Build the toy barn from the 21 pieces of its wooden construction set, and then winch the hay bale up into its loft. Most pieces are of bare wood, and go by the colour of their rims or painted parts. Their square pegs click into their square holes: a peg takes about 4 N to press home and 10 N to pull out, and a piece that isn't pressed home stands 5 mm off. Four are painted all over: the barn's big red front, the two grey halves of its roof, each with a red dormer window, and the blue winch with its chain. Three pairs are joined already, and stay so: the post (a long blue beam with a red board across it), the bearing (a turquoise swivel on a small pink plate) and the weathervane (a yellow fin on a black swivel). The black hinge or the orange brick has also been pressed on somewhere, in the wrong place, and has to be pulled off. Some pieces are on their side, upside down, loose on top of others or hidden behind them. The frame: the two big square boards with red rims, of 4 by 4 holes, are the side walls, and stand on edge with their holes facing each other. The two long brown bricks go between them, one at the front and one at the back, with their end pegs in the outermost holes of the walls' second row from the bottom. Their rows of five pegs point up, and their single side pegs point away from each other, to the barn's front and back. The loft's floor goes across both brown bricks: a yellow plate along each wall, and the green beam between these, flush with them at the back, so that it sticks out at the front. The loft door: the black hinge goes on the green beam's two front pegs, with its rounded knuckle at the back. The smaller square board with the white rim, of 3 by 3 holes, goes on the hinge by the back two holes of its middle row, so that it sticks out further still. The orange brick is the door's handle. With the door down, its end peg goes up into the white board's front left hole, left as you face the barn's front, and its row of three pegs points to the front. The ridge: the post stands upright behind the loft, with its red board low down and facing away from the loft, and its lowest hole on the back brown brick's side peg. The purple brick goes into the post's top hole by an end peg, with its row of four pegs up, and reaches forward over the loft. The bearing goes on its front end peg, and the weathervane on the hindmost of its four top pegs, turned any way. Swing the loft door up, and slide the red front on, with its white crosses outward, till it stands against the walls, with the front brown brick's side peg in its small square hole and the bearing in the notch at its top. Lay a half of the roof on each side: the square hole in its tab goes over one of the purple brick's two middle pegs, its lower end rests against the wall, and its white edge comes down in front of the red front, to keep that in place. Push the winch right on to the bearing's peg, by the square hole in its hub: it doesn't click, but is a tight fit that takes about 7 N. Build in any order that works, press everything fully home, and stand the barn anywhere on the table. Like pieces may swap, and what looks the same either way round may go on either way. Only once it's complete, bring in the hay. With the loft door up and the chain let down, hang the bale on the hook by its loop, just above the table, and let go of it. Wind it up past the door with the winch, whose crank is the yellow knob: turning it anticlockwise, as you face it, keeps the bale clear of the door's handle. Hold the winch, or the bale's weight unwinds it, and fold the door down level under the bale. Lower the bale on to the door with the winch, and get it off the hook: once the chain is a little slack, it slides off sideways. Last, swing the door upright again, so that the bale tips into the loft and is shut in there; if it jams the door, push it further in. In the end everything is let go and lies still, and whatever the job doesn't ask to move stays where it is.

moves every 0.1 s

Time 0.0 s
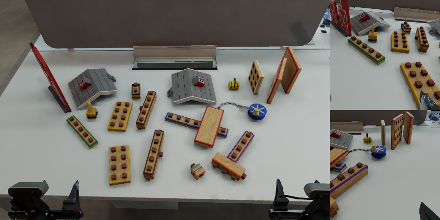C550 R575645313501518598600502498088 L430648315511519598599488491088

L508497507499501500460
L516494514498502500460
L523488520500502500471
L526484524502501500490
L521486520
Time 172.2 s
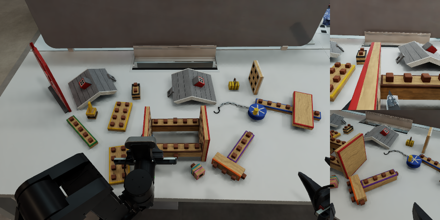C550 R574623311457532584589501546074 L483651352505497600600496495026

L495493468499498503500
L491478476498499507500
L487461481497500511500
L481453485495500514500
L477461487493500517500
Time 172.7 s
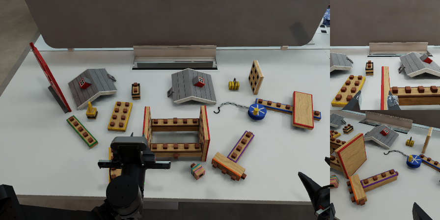C550 R574623311457532584589501546074 L478631341506497600600501494026

L475476489490502521500
L474487490489504524500
L484506499487505526500
L494519507487506526500
L499527511487507525500
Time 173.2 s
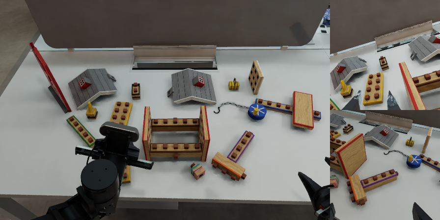C550 R574623311457532584589501546074 L470627340512513598594529485026

L498526511488506523500
L497525511488507521500
L495525510487507521500
L494526509487508520500
L493528508486508520500
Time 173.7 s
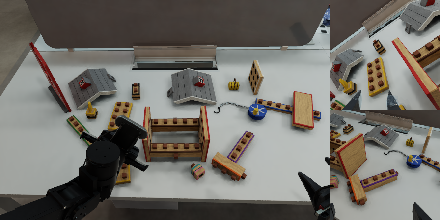C550 R574623311457532584589501546074 L468637346516534593580550468026

L492529506485509519500
L491528504485510518500
L489528502485511517500
L488528500484511516500
L488528497483511515500
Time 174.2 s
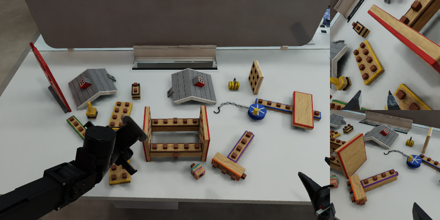C550 R574623311457532584589501546074 L464647348519556580562556445026

L487528495482512514500
L486527493482513512500
L485526490482513511500
L485524487481514508500
L485523485480514507500
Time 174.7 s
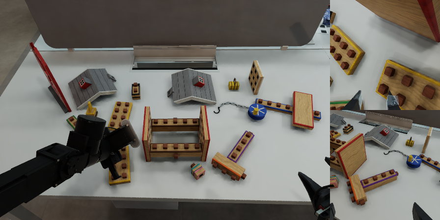C550 R574623311457532584589501546074 L457657346523577559543546422026

L485520482480515504500
L486519479480515502500
L486515477481515499500
L489512476482514497500
L493508480487510498500
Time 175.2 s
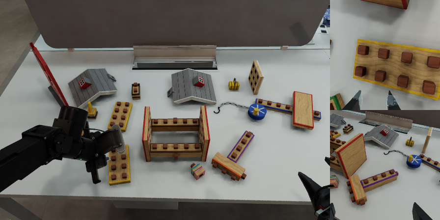C550 R574623311457532584589501546074 L451662340533588533528524407026

L495505481488509497500
L495502483489508495500
L495502483489508495500
L497502483490507496500
L499503483490507494500
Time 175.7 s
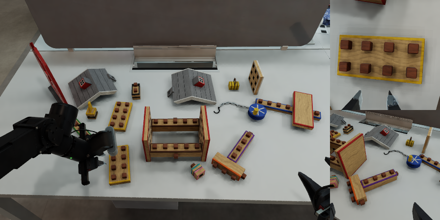C550 R574623311457532584589501546074 L449662335542589519521511403026

L500503483490507492500
L500504482490507492500
L501502484491506493500
L502501487494504495500
L502501490496503497500
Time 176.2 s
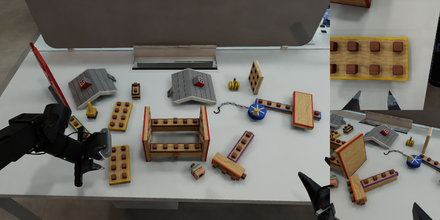C550 R574623311457532584589501546074 L449662332551586509516501401026

L502501491496502499500
L501501491496502499500
L501501491497502499500
L501501492497502499500
L500501494
